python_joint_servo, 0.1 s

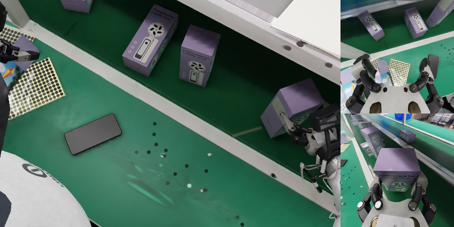R joints -41 -37 38 -57 -47 -52 -14, 556 -298 164, 56 78 -27, 81 -59 0, 82. L joints 110 -80 -122 -133 51 -29 -61, 351 343 201, 77 -23 -59, -27 -96 2, 120. Camera 162 -191 963, 27 17 -95, 53 -85 0
right.servo_j([-0.716, -0.637, 0.661, -0.995, -0.818, -0.912, -0.242])
right.gripper.move(0.082)
left.servo_j([1.924, -1.394, -2.124, -2.321, 0.890, -0.509, -1.062])
left.gripper.move(0.120)

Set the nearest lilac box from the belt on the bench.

right.servo_j([-0.743, -0.567, 0.620, -1.184, -0.775, -0.885, -0.225])
right.gripper.move(0.041)
